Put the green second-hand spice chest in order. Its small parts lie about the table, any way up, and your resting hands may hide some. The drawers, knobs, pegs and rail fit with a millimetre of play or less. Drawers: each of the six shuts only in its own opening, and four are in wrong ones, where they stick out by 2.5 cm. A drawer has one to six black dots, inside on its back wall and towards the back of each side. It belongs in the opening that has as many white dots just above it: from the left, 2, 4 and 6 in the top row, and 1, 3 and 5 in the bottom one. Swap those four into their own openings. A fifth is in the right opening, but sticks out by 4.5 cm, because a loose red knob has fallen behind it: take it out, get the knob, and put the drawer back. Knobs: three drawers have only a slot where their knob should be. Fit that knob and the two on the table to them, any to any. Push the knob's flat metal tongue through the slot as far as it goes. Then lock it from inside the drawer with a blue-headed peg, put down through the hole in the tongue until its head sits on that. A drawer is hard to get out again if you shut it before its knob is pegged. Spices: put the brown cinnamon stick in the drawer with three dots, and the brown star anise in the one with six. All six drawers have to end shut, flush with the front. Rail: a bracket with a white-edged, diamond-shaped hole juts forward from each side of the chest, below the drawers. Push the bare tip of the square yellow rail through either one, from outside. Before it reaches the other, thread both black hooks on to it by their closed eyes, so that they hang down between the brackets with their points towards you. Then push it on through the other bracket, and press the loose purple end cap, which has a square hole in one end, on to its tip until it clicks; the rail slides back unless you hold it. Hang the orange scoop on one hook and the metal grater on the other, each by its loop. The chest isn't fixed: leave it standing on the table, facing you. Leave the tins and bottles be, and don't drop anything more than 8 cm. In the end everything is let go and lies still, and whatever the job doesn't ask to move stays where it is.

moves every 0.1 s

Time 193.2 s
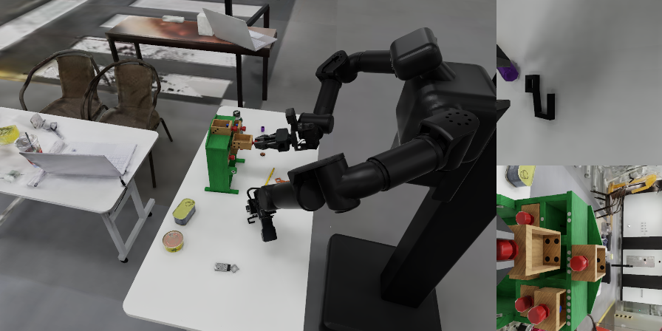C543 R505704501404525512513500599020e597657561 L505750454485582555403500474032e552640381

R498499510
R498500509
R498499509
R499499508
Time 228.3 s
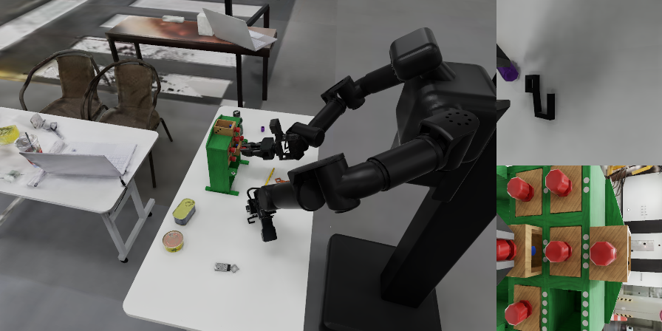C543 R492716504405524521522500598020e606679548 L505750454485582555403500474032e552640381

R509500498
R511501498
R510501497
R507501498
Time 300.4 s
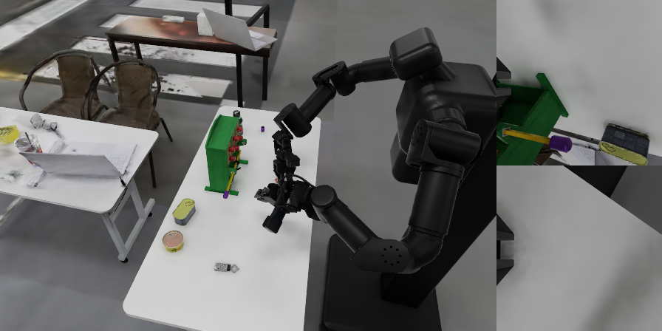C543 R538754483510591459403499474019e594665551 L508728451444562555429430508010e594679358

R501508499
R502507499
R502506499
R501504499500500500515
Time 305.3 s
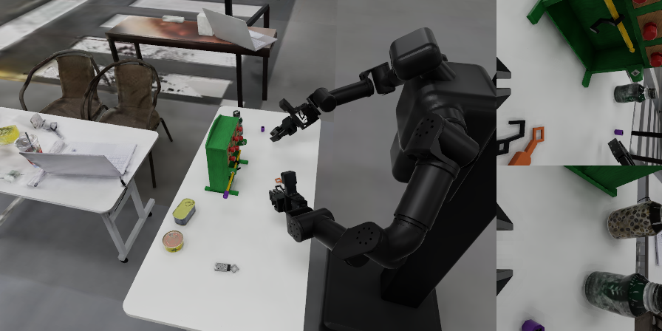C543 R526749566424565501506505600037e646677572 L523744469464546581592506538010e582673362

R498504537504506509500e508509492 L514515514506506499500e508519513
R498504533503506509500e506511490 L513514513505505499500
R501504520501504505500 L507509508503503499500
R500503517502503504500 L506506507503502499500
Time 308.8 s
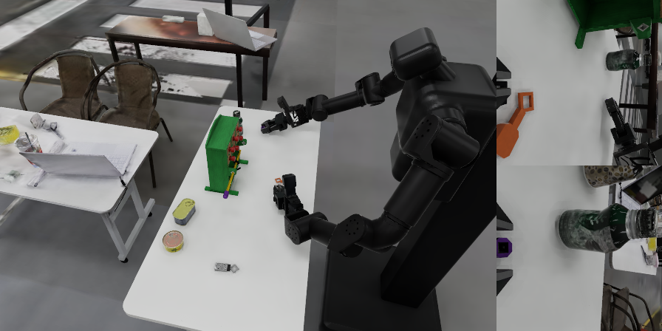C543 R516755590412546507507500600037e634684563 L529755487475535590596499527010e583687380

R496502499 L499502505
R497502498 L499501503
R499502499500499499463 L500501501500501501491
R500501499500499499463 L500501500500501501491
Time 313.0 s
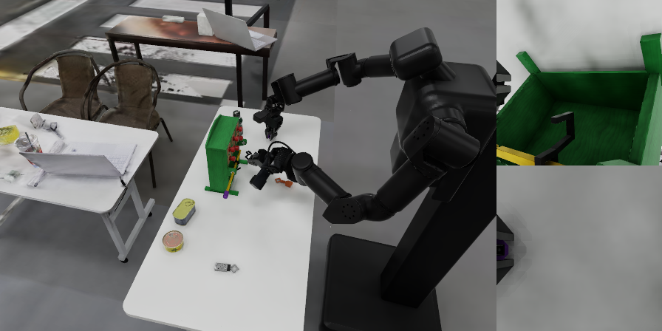C543 R526756571491599492429500571018e604662565 L500735509447558561432427511004e586694412

L490494507499496499497
R500501500 L490497506498496499497
R500502500 L489494508499496499497e484489509
L490495506499497499497e483489505
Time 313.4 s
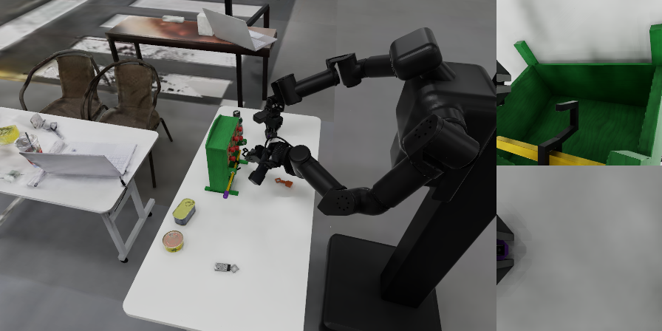C543 R526756571491599492429500571018e604662565 L496734511445561558430429508004e583692416

L491495504498498500497
L492497503499497500497
L494497505499497499497
R500501500 L493497504499497500497e487490505
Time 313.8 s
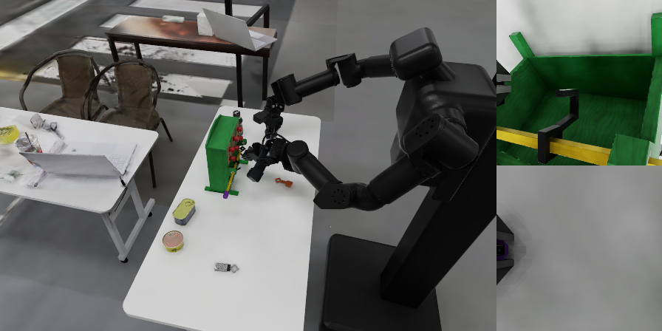C543 R526756571491599492429500571018e604663565 L494733513444562554429430507004e580689419

L494496503e486489501
R500501500500500500515 L495497500
R500500500500500500515 L498499499
R500500500500500500513
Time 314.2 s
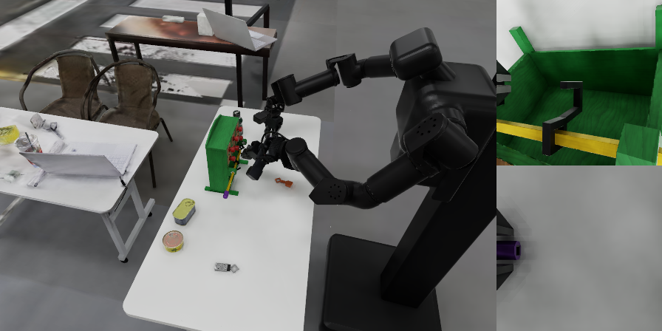C543 R526756571491599492429499571029e604663565 L493733514443562554430429507004e577687419

R500500500500500500505
hold
hold
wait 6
L499500498500501499497
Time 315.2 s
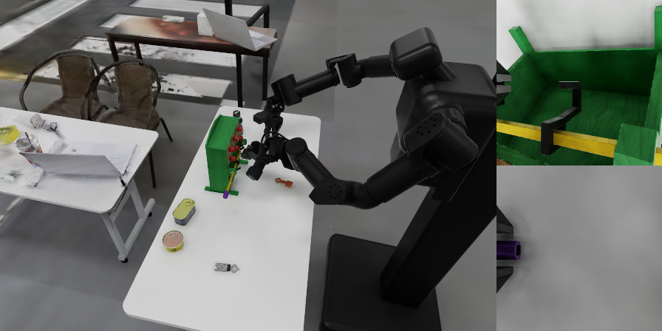C543 R526756571491599492429499571032e604663565 L493733514443562554430429507004e577687419

L498499495500502499497
L497499493
L498499493
L500500496e492495491
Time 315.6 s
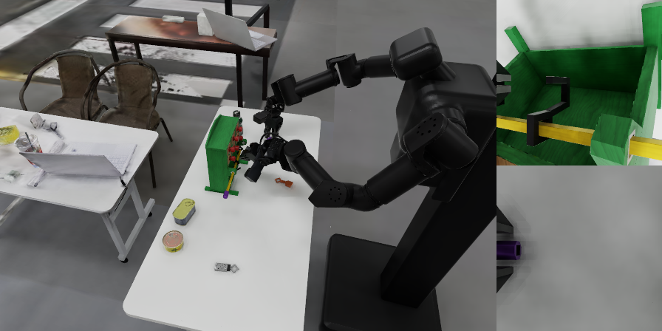C543 R526756571491599492429499571032e604663565 L492732511444562554430429508004e576687416

L501501498e492495493
hold
hold
hold
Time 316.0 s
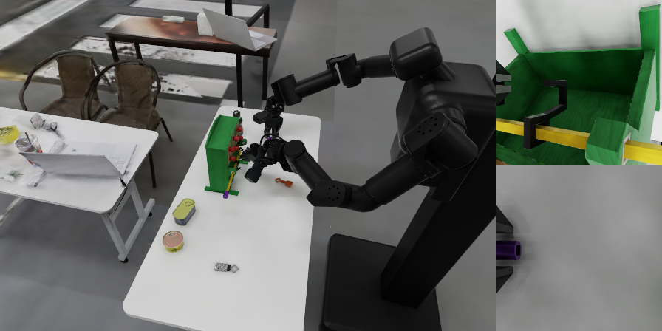C543 R526756571491599492429499571032e604663565 L492733510444562555429430508004e574686414

hold
L499500499
L499500498
L499500496
L499500497
L499501496e493495493
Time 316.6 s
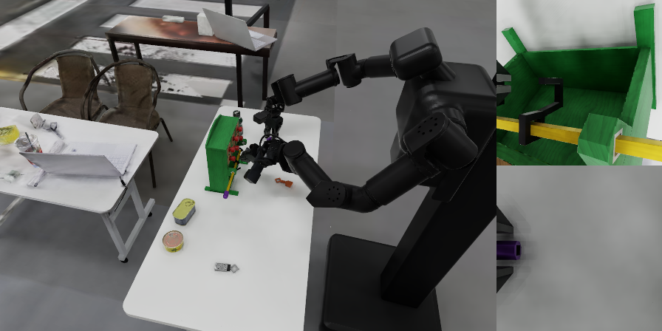C543 R526756571491599492429499571032e604663565 L492733509444562555429430508004e574686413

L499501495e493495492
L498499494
L499500496
L499501494
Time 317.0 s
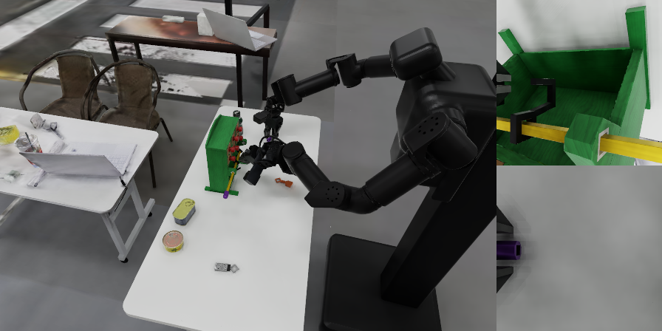C543 R526756571491599492429499571032e604663565 L491733507444562555429430508004e572684411

L498501493
L499501493
L499500495e495496493
L500500497e495496495
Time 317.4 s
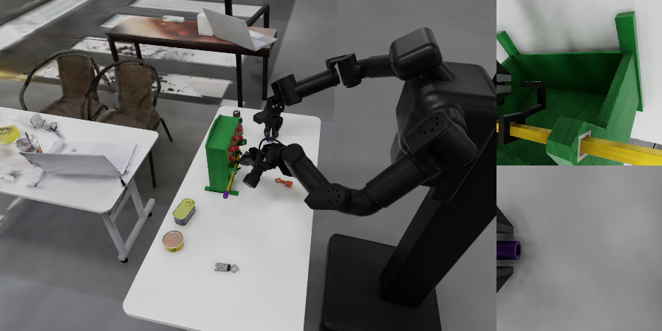C543 R526756571491599492429499571032e604663565 L491733505444562555429430508004e572684409

hold
hold
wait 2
L499500497
L499501494
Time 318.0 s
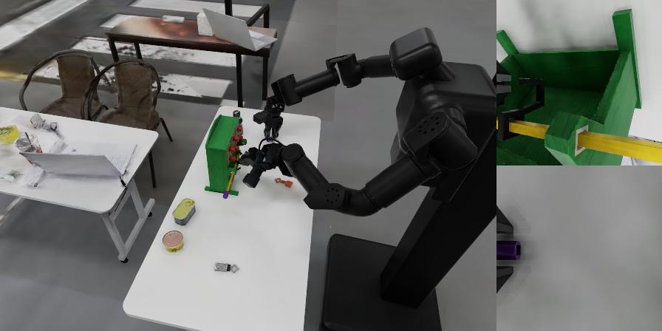C543 R526756571491599492429499571032e604663565 L490733504444562554429430508004e571684408

L499501492
L499501493
L500500496
L500500499500500500514
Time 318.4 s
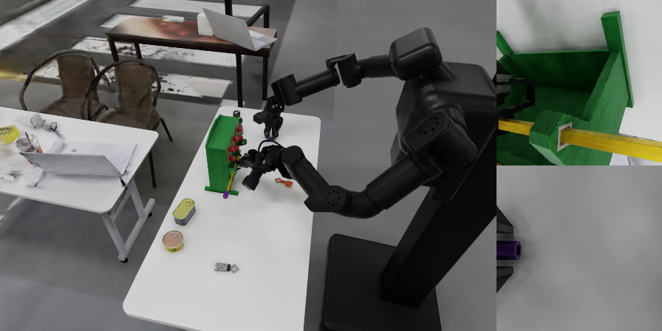C543 R526756571491599492429499571032e604663565 L490733502444562554430429508005e571684406

L500500501500500500506
hold
hold
hold
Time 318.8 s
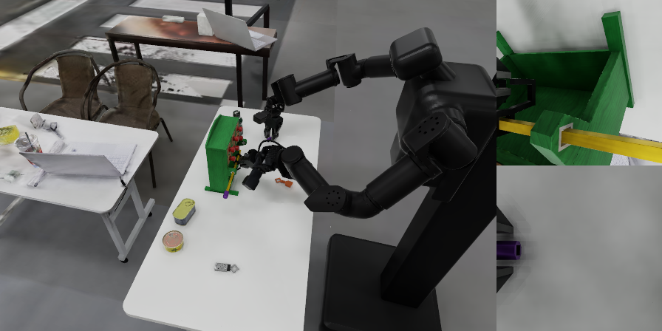C543 R526756571491599492429499571032e604662565 L490733502444562554430429508010e571684405

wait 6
R500488500 L505495495
R500476500 L509491491
R499480502500500500506 L510489489
R500491503500500501506 L511489490
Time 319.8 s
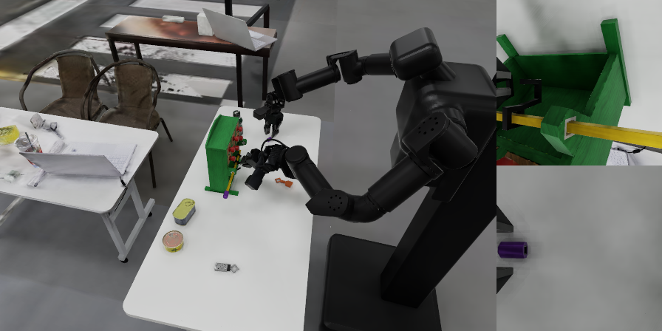C543 R526751571491599492429499571034e605660568 L493730499444562554430429508010e572684402

R502498502 L510486481500503501527
R503499502 L509485472500506502527
R502499501 L507485466500507503519
R501499501 L503489467501507503500
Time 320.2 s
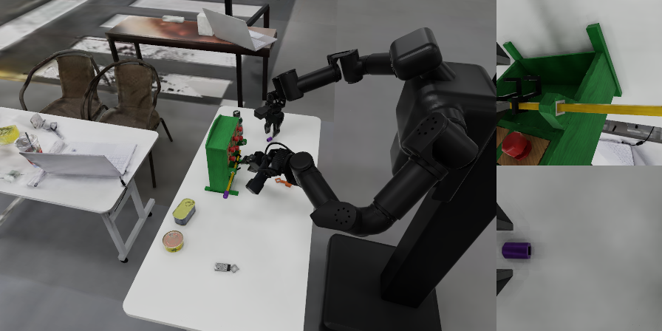C543 R526750572491599492429499571037e607660569 L496724488446560559433427514035e573682387

R501499502 L497493465501506503500
R502499502 L492496462500506504500
L495497477500504502500
L493499476500503502500e507497483
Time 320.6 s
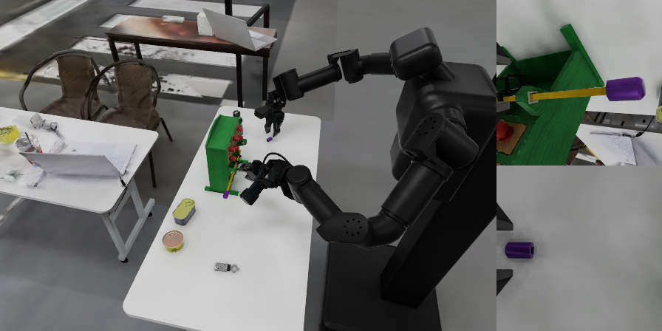C543 R527750572491599492429499571037e607660569 L494722477449558563437424518036e575678375

R501499501 L492499473501506503500e509495481
R501499501 L486503460500505503500
L491502474
R501500501 L490502476500503502500
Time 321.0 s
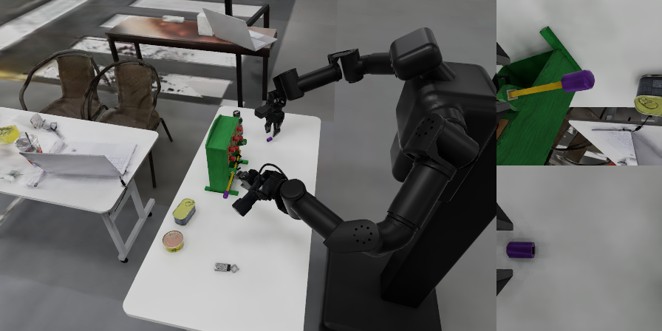C543 R527750573491599492429499571037e607660570 L491722466451556567441422522036e577675368

R502499501 L490501474501506502500
R502499502 L482503461500505503500
L488500476500503502500e502498495
L489502479500502502500e502501499
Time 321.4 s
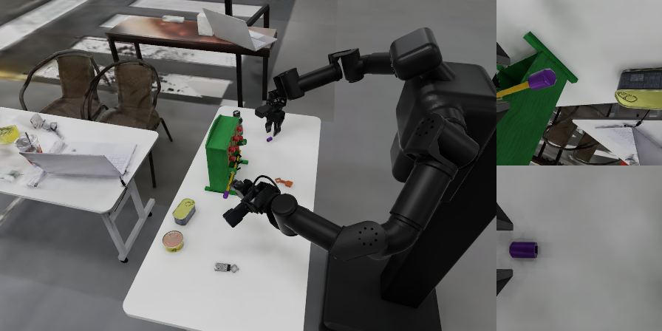C543 R528750573491599492429499571037e608659570 L486722456454554571446420526036e577672365

R501500500 L491502482501504502500
R501499501 L488504476500503502500
L489501481500502502500
L492501485500502501500
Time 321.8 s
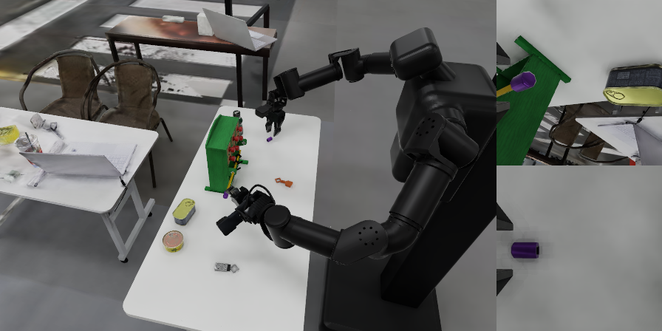C543 R528749573491599492429499571037e608659570 L483724449457552573449419527036e576671365

L494501489500502501500
L495500493
R501499501 L498500497490512518500
R502499502 L501500500480525535500
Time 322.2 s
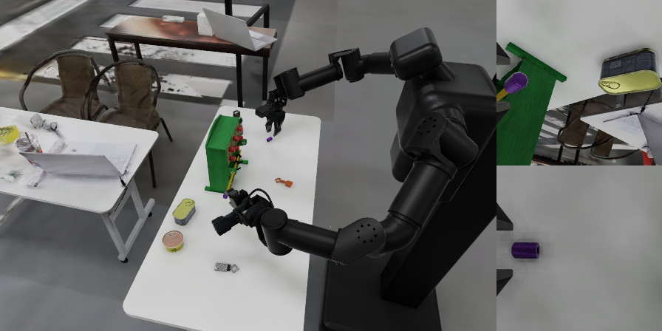C543 R528749573491599492429499571037e608659570 L482724446457552574469414542036e575669365

R502499502 L500499499477529540500
R502499502 L499498499477528540500e494490497
R502499502 L500498500477528540500e498492496
R503499502 L502497502478529540500
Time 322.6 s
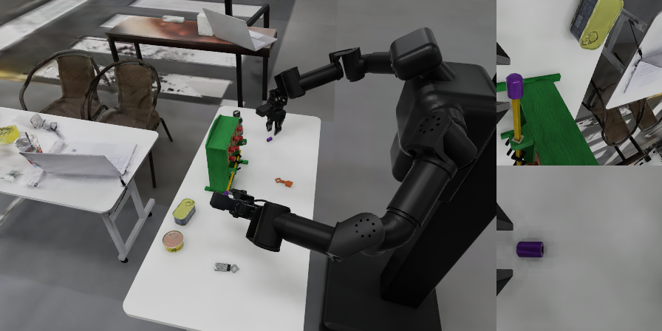C543 R529749574491599492429499571037e609659571 L481724445457552574540438567036e572665363

R503499501 L501498502477529540500
R503500502 L502499502477529540500
R502500502 L503499502477529540500
R502500502 L503501501477528539500
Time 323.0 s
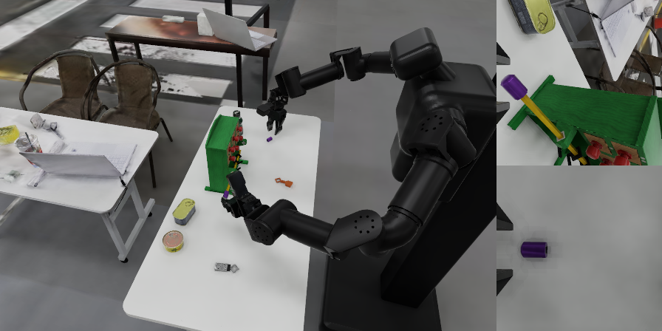C543 R529748575491599492429499571037e610659572 L481724446456551574586500551036e572662362

R502499502 L503501501477528539500
R503499502 L502501500477529540500
R503499502 L501502499477529540500
R502499501 L500502499477528539500
